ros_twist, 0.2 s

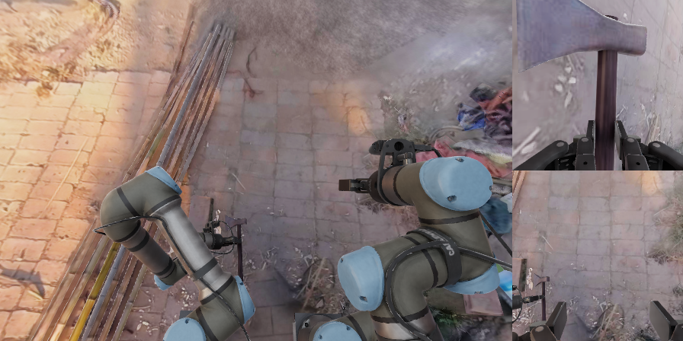R 367 -259 782, 46 1 -89, -2 -100 -2, 87. L 396 118 93, 18 -74 -65, 3 -66 75, 25. Camera 66 9 1353, 52 2 -86, 2 -100 -1

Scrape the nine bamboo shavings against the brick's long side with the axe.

right_twist: {linear: {x: 0.000, y: 0.000, z: 0.000}, angular: {x: 0.00, y: 0.00, z: 0.00}}
right_gripper: {position: 0.087}
left_twist: {linear: {x: -0.082, y: -0.220, z: -0.023}, angular: {x: 0.48, y: -0.03, z: -0.02}}
left_gripper: {position: 0.000}
